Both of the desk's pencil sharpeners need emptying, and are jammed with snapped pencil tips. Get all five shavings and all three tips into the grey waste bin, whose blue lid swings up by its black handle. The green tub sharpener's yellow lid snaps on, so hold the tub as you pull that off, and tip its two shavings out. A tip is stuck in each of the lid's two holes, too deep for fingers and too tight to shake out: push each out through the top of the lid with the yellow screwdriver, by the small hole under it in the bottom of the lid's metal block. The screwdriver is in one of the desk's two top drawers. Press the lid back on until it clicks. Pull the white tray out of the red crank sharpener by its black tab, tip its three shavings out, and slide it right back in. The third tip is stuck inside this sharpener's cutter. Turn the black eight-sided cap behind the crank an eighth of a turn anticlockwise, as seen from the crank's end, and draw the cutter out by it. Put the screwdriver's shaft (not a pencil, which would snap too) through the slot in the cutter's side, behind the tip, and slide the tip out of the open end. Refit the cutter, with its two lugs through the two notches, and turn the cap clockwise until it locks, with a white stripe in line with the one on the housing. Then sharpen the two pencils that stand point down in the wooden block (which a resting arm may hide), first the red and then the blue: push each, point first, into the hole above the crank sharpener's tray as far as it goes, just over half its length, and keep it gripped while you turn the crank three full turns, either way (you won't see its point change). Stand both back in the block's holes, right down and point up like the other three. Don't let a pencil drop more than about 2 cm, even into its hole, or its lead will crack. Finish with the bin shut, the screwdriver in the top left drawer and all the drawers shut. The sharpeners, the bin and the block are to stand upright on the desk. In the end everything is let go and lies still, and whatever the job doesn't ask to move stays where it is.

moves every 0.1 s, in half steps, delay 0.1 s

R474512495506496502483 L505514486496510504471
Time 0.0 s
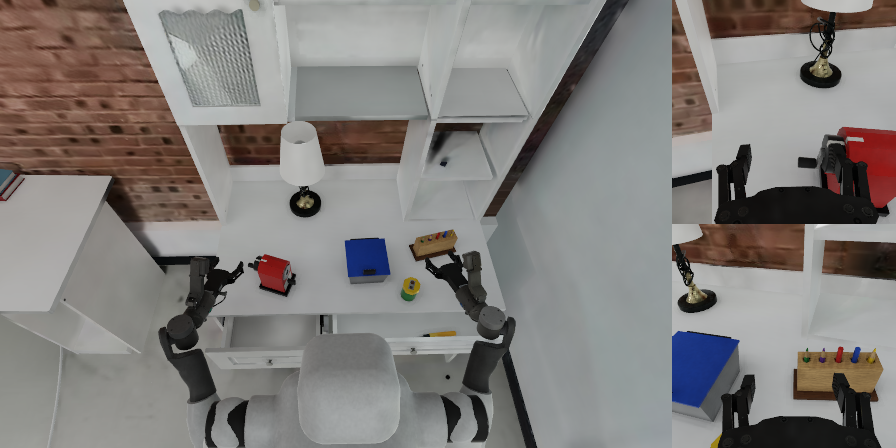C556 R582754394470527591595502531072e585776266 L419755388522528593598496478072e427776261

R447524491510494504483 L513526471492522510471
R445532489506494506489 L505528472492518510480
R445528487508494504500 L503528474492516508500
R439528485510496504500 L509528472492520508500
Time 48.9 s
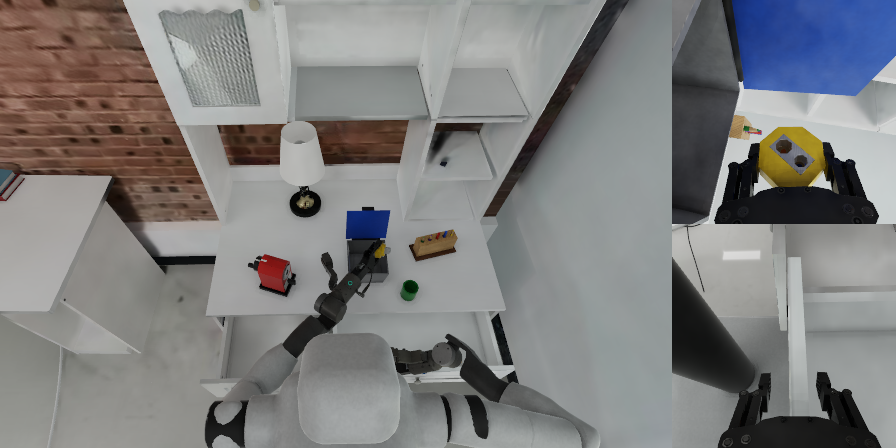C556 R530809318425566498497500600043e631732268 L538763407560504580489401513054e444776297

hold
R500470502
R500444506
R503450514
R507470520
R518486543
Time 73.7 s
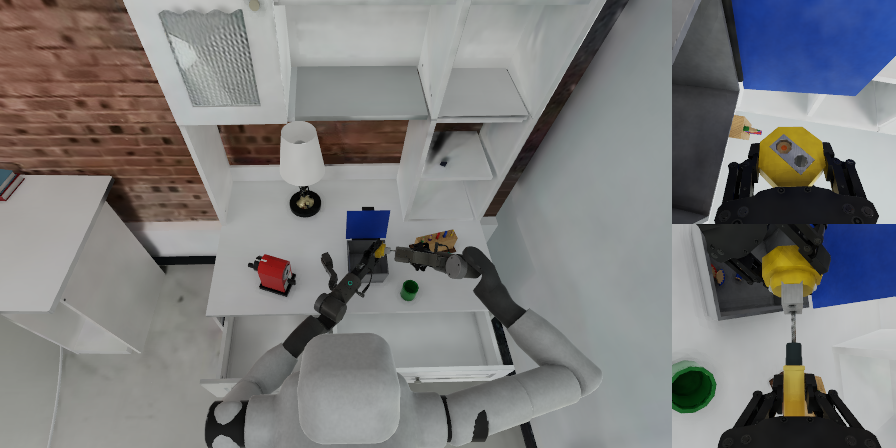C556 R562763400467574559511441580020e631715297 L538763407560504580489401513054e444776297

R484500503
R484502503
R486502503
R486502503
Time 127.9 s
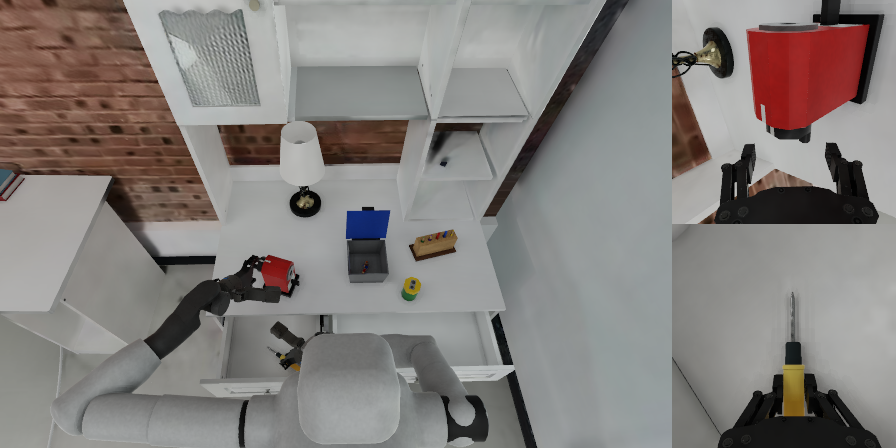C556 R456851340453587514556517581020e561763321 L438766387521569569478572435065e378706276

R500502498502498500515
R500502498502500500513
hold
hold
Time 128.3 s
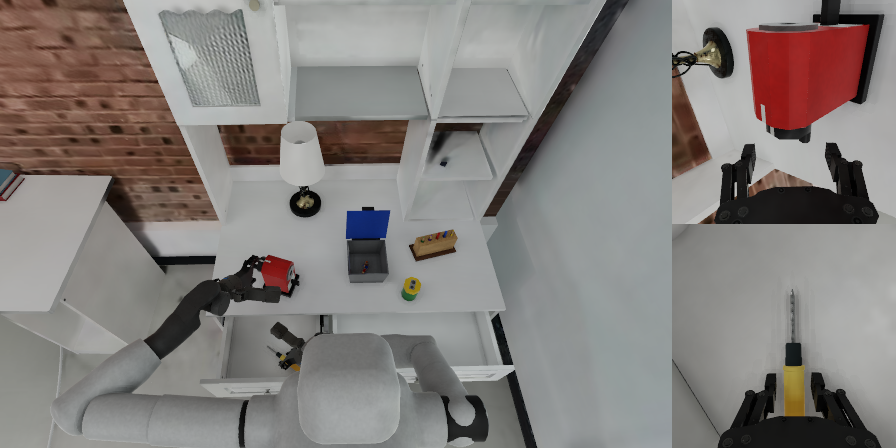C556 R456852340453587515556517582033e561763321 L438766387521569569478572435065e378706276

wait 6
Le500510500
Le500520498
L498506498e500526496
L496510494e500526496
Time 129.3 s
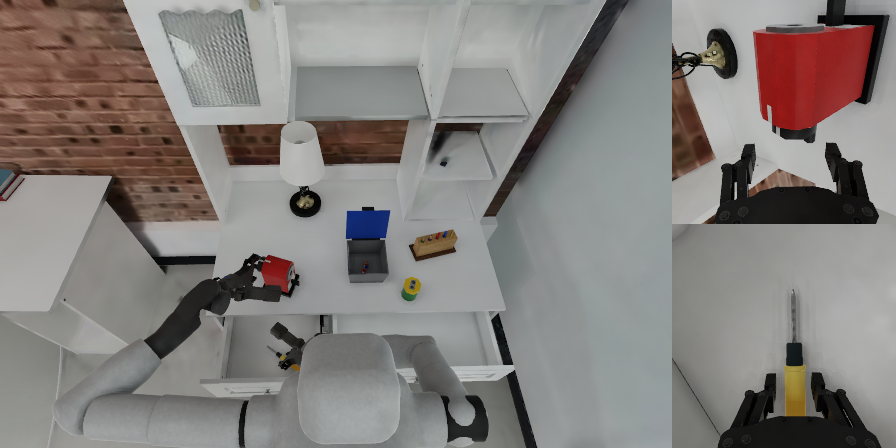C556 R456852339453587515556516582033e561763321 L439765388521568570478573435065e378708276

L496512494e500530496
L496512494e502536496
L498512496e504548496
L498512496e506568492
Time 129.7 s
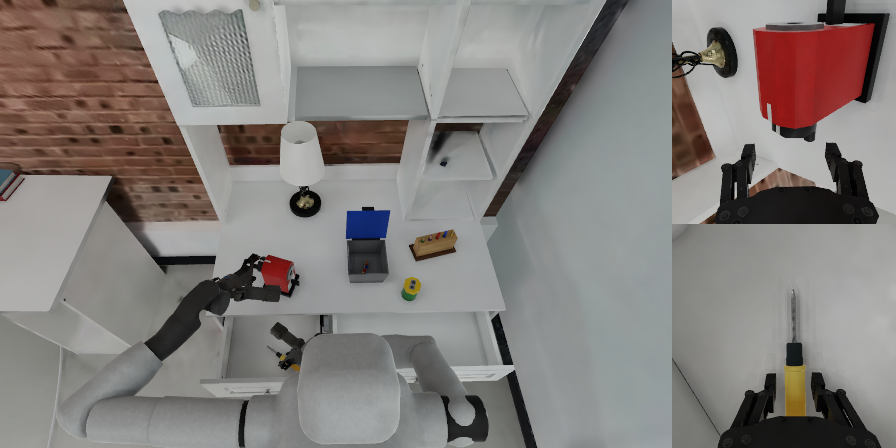C556 R456852339453587515556516582033e561763321 L438765387521568570478573436065e378713276

L496510494e511586487
L492512494e517596485
L488512495e521598483
L492510496e523582489
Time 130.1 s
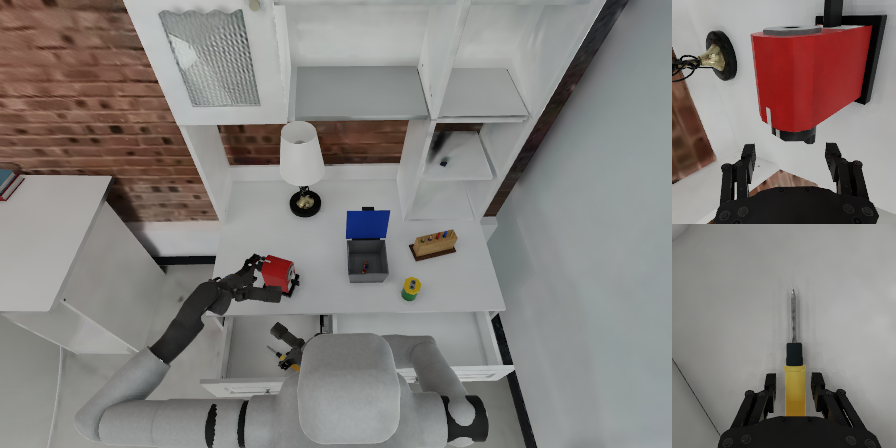C556 R456852339453587515556516582033e561763321 L439765387521569570477573435065e380725275

L498504498
hold
hold
hold
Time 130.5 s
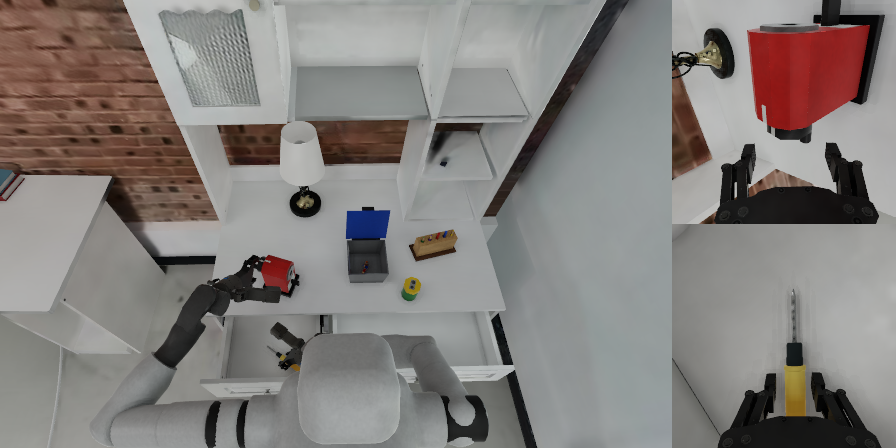C556 R456852339453587515556516582033e562763321 L438766387521569569478573435065e382734273

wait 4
R506470498
R512440495
R506436506
R504432508
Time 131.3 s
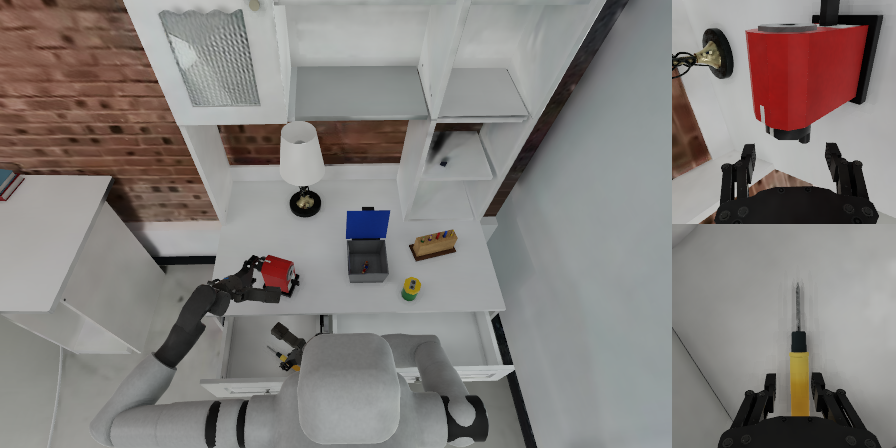C556 R458846337453587514555517582033e565763321 L438766387521569569478572435065e382734273

R510428506
R508418506e528500497
R504446506e516504493
R502448504
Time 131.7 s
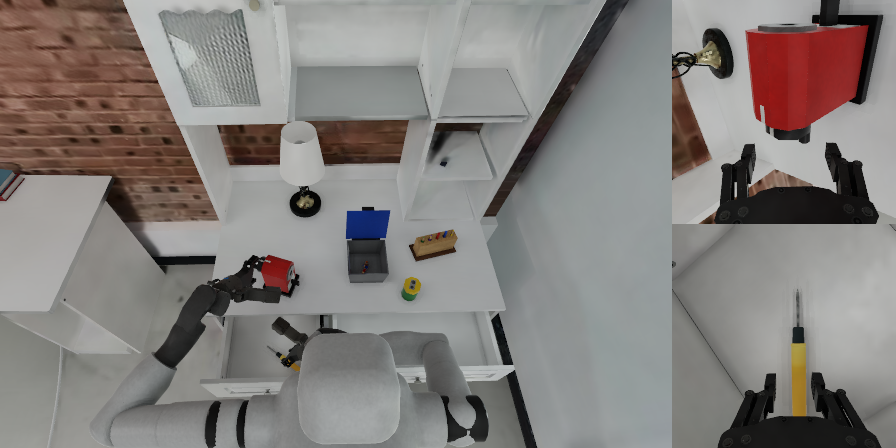C556 R460833337453587514555516582033e570761322 L438766387521569569478572435065e382734273

R512436501
R510420506
R504446508
R513450511502498510500 L513516479488500491460
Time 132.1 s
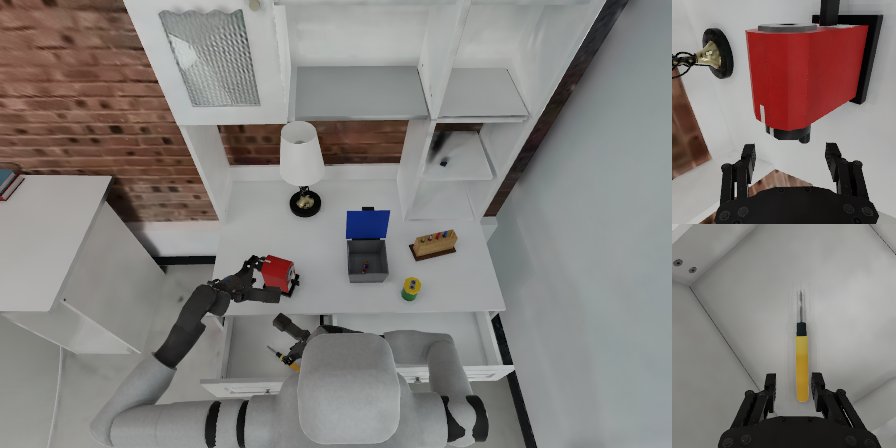C556 R462822336453587513555517582033e574761322 L438766387521569569478572435065e382734273

R525444511503496514500 L528534457477500483460
R519454513505498512500 L520526467483500487460
R526458509507494520466 L526522467483498483464
R540452506508490532466 L540526458477498475476
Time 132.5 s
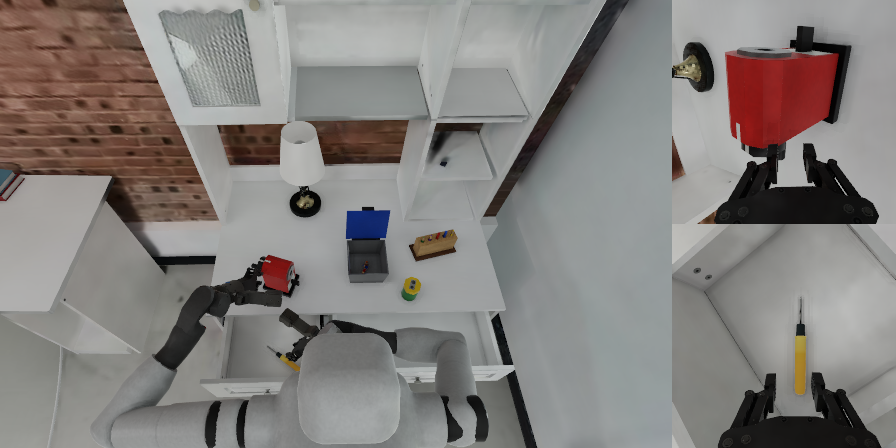C556 R466814337445583513551521583027e583758322 L442771380528574561485566426016e383735272

R536470508507494520479 L531520470485498483491
R536470496507494522500 L533510478489498481500
R541456484508492532500 L549508474485498471500e508514492
R540474492505496520500e566480463 L535506482489498479500e502506496
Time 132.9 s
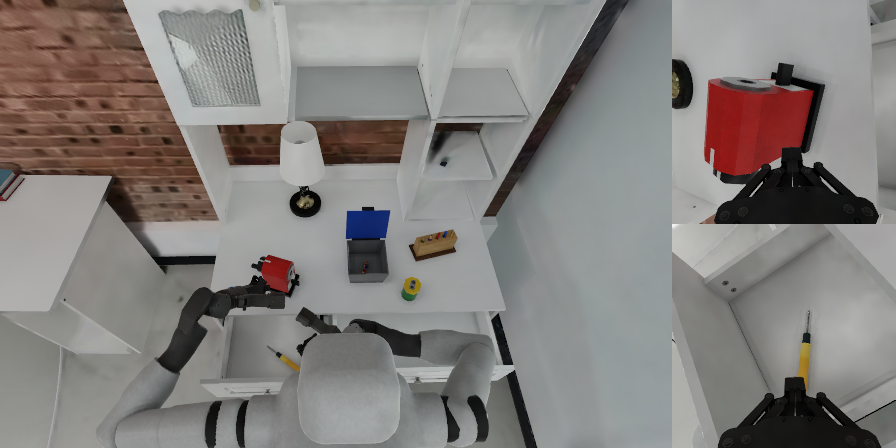C556 R473806336430570513542526587000e599753318 L450774374539576552496558419000e384739271

R535476480505496520500e558482457 L529502489493496480500
R543466472507494528500 L543500486491496472500
R543478474507496522500 L537498488493498476500
R540482468507496520500 L534494492495498478500
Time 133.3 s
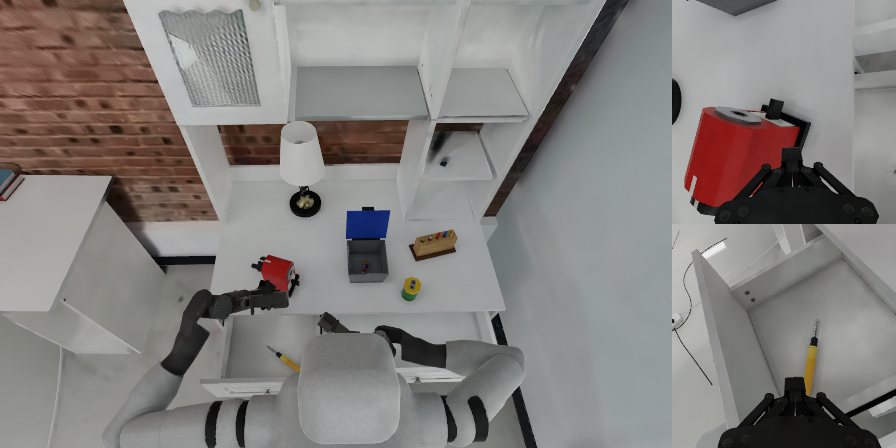C556 R482801332419557513534528590000e613747308 L458775371551571548507553415000e386743270

R544478458507496524500 L538490494497496474500
R554482455505498522500 L540490494497496472500
R552488451505500518500 L540490492497498474500
R554492451507500516500 L540488494497498474500
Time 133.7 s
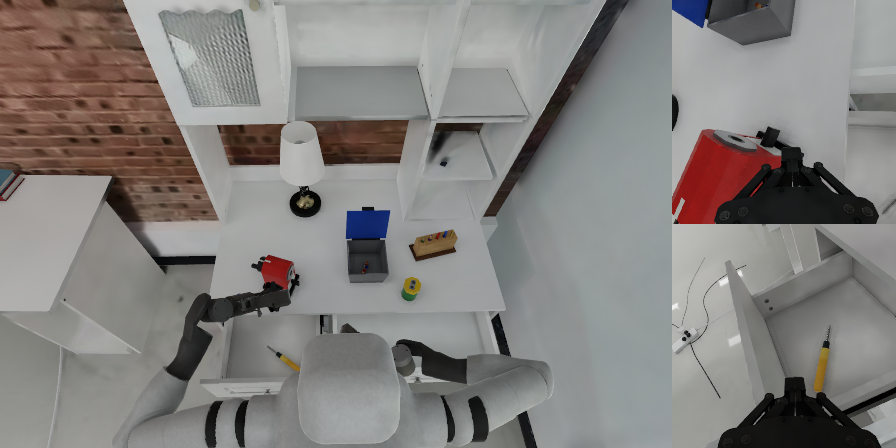C556 R491797324411543514528528592000e623740298 L466773369562563548518548414000e390748267

R554494447507500516500 L540488494497498472500
R535496468502502510500 L524494497497498482500
R535504470502504506500 L522494497499498484500
R546502466506506506500 L530490495499498478500
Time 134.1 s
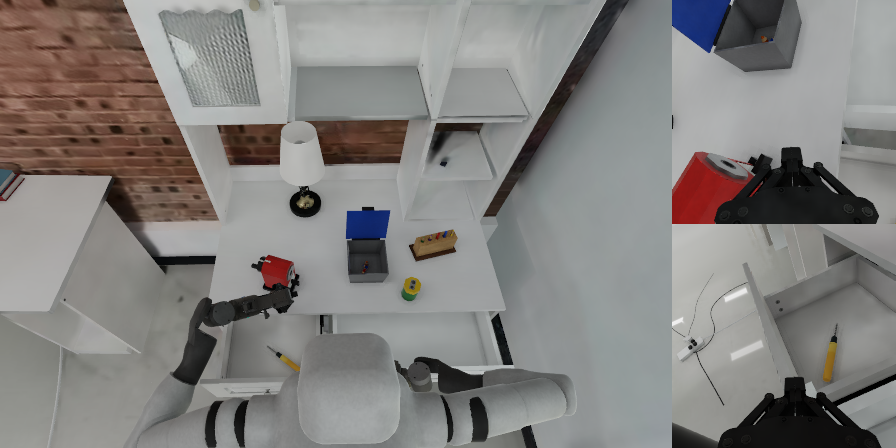C556 R500796316407534516526527593000e629733289 L472771368570554547526543413000e394754265

R560512455506506504500 L538488490497498472500
R537506472504504502500 L522494495499498484500
R539516480504508496500 L522496493499498482500
R551520479508512494500 L529494489499496476500
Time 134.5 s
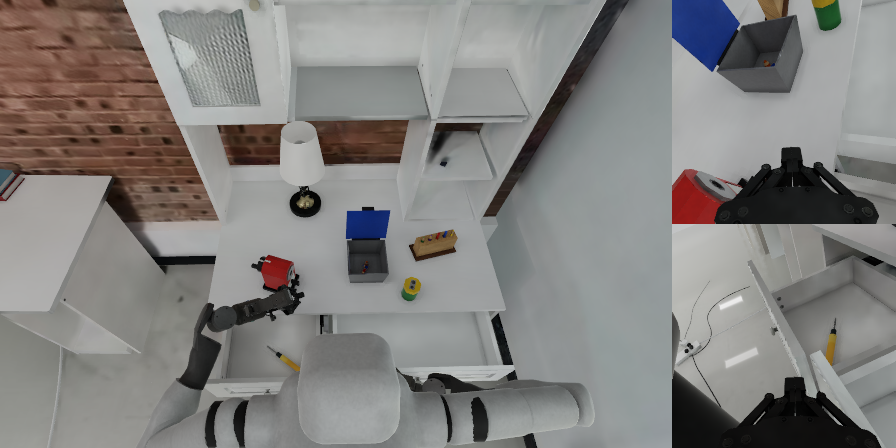C556 R509797309407532521529524593000e632727283 L478769367576543548533538413000e398758262

R559526473506512494500 L531494484497496474500
R559532483503514488500 L527500477497498474500
R564540493505518482500 L525504471497498474500
R556534497505516484500 L521508473495496478500
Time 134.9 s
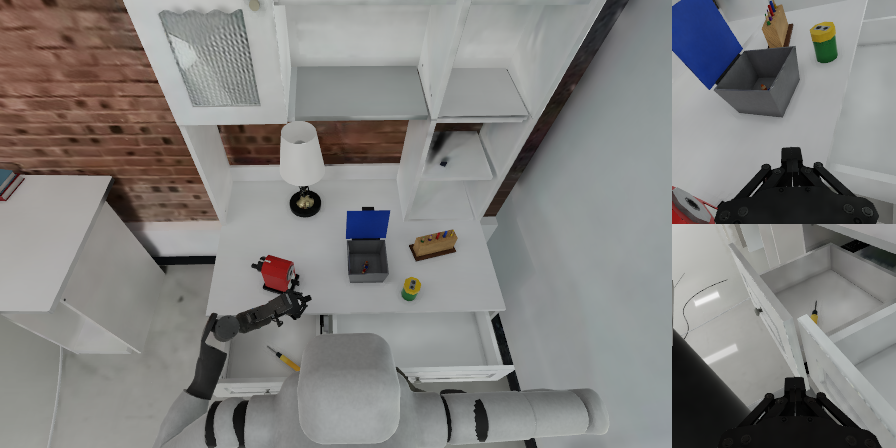C556 R520803305413537531540518590000e634721279 L484768363582530549540531414000e404762255

R552536503505516480500 L510520459493494480500
R555540513507518476500 L505530444491494480500
R541530510503512482500 L502530454491496484500
R527520511501510488500 L494532456492496490500
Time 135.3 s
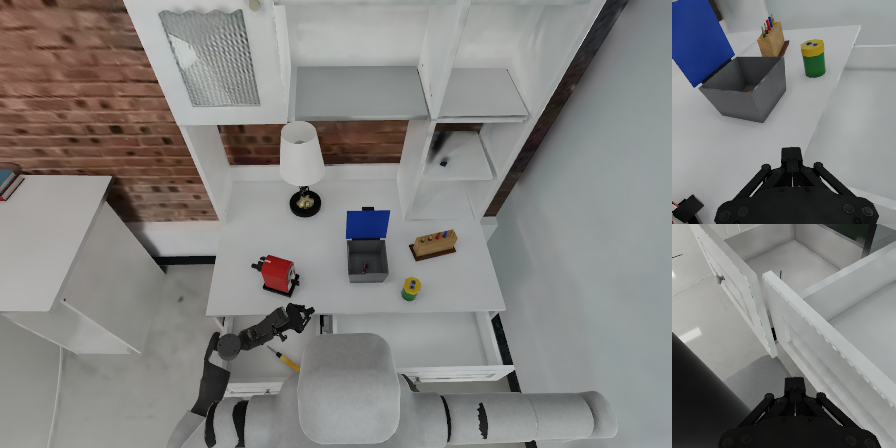C556 R531811306423548542552508585000e635718277 L486772355584521550546521414000e409761244

R523518519503510488500 L486540451492494494500
R521518521503510486500 L483548441488494497500
R511510515504506492500 L490530460492496496500
R501502520502506498500 L486530463492496498500
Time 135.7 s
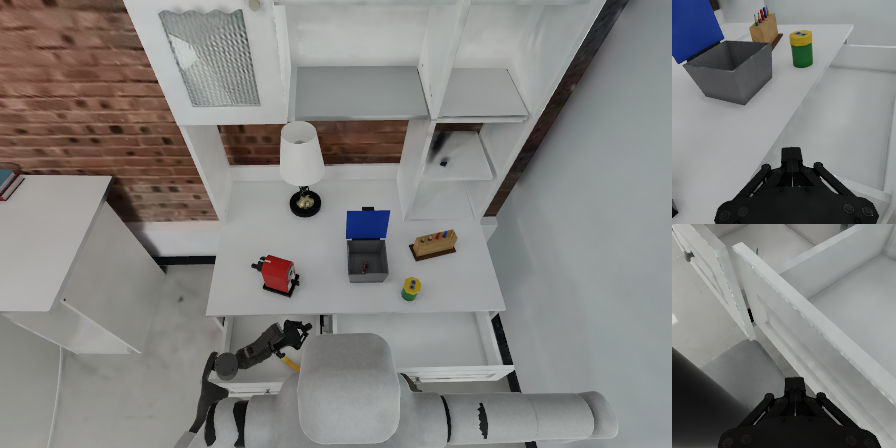C556 R537816309432555548558502581000e635718277 L484779345583520552550514414000e411756233

R499502528502508498500 L480538455492494500500
R500502536502510496500 L475550445490494502500
R495498526502506498500 L482534465492496502500
R492496534502508500500 L480534465492496502500
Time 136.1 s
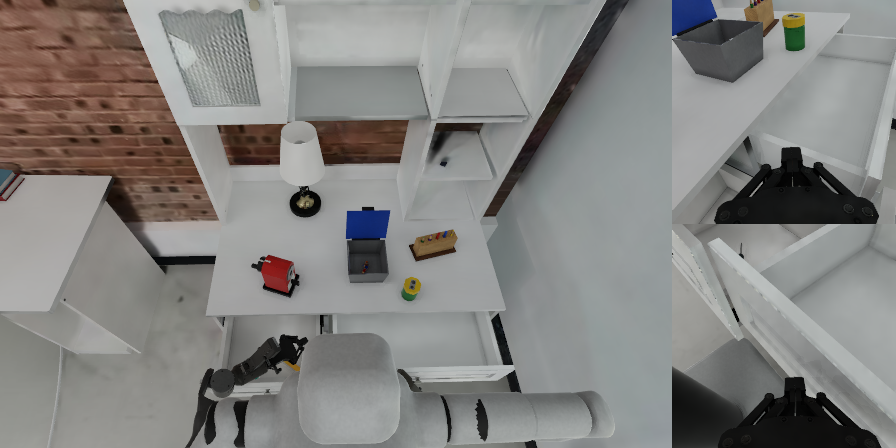C556 R537817313436557551563500578000e634720278 L481786336581524553552510415000e413750224

R490496549502512500500 L476540457492494504500
R489494557504514502500e496524498 L471550447488494505500
R492490546504510502500e498516494 L482532465492496502500
R494492550504510502500 L480534465492496504500
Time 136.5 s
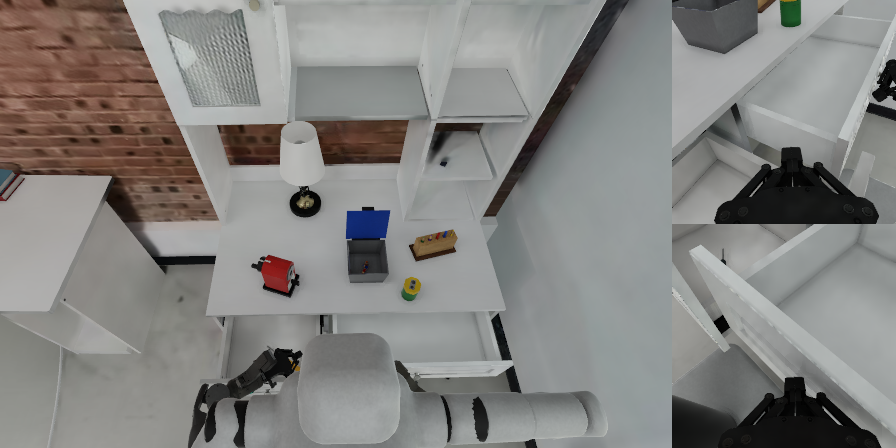C556 R536818320440558555568500573000e633724279 L477793328579529554555506417000e415744219

R495494558502512500500 L476540457490494506500
R494492572504516500500 L470550449488492507500
R497490556506512502500 L480532467492494504500
R497488554506510502500 L478534467492496504500
